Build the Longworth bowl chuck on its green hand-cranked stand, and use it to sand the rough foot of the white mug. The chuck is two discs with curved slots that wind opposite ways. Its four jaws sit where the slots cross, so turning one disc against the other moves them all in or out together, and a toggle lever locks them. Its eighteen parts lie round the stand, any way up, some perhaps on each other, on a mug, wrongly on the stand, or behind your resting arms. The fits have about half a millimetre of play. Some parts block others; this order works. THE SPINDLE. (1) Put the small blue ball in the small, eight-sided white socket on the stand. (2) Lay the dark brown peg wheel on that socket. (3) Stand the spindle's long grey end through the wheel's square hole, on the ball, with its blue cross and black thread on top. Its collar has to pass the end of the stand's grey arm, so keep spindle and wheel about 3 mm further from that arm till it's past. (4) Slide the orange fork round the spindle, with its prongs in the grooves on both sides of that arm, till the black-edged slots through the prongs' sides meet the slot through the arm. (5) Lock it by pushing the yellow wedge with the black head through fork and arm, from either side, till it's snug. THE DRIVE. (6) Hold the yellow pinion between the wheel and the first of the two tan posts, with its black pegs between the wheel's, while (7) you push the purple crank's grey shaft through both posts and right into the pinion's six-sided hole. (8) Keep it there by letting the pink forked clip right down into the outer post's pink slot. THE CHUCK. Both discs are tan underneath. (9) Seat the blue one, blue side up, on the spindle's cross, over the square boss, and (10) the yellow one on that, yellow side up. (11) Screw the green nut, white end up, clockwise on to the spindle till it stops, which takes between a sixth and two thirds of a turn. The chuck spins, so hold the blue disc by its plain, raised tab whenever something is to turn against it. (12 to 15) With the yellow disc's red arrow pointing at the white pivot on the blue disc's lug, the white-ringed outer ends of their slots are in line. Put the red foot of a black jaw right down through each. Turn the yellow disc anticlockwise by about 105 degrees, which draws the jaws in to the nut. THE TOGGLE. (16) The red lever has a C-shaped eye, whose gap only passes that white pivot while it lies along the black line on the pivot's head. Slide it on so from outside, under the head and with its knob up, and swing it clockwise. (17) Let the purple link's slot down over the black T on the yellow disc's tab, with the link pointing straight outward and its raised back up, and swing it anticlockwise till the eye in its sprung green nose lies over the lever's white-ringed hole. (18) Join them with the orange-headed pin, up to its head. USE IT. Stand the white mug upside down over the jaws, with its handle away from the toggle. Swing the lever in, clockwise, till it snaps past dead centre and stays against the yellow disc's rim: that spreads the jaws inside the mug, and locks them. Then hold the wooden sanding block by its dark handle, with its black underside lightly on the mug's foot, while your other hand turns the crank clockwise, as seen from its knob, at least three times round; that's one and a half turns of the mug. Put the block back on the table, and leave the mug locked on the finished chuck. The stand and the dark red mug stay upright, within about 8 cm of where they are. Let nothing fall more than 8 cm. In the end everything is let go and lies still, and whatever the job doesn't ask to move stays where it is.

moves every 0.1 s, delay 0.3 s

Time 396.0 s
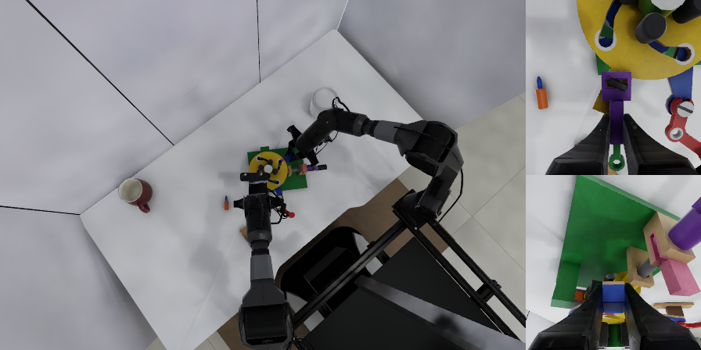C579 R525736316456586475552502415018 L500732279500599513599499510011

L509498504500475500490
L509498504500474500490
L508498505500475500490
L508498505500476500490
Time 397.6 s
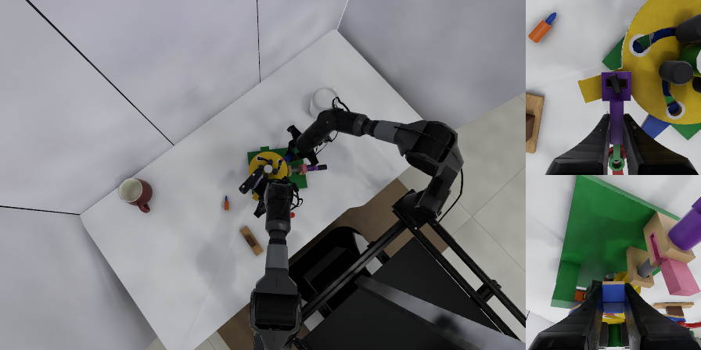C579 R525736316456586475552502415018 L506732283491599509564499577011

hold
hold
hold
hold
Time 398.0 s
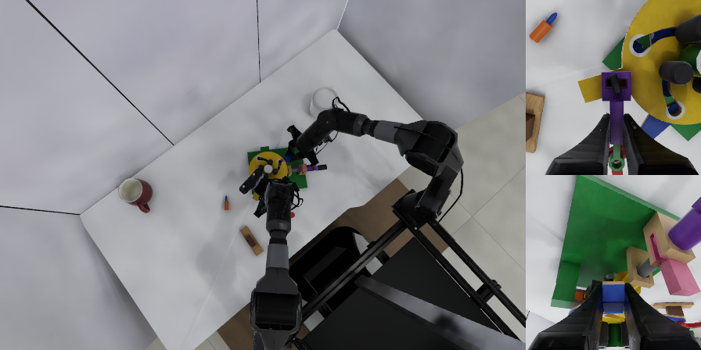C579 R525736316456586475552502415018 L506732283490599509564500577011

hold
hold
L500499501500500500514
L500499501500500500512
L500499501500500500509
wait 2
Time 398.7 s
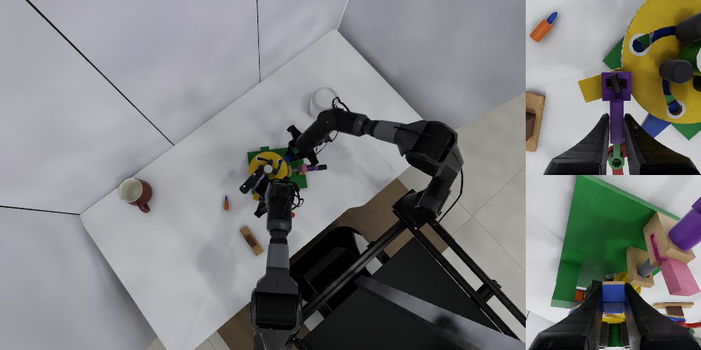C579 R525736316456586475552502415018 L507731283490599508564500577022

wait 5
L500496500
L501492499
L500484499501500500500
L500478499
L493479503504502501500
L487483506507503502500
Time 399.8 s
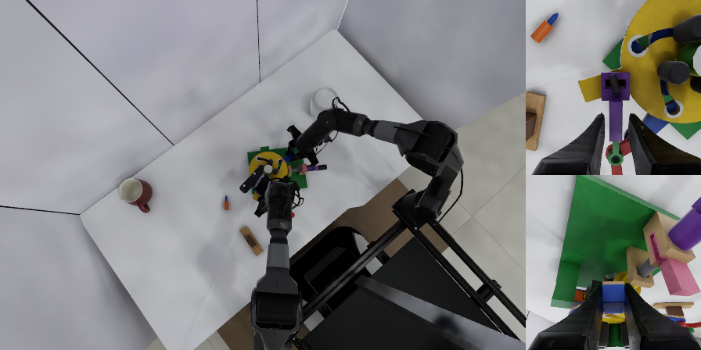C579 R525736316456586475552502415018 L507731283490599507564501577022

L473492511510505504506
L461498515513507507506
L446502519517511510500
L438502520520514513500
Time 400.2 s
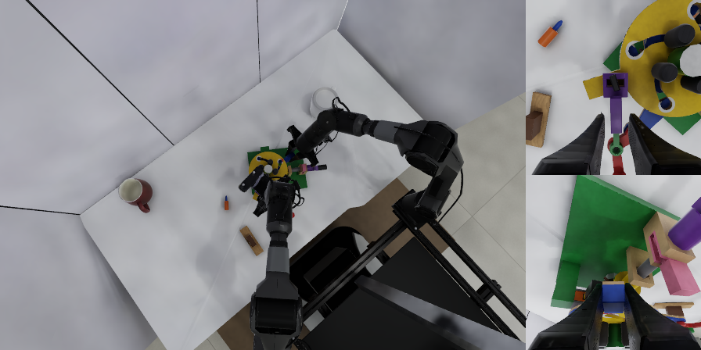C579 R525736316456586475552502415018 L504726284489599512565499576025

L431503517522519517500
L428504514524522520500
L436511504522527520500
L445517495520530520500
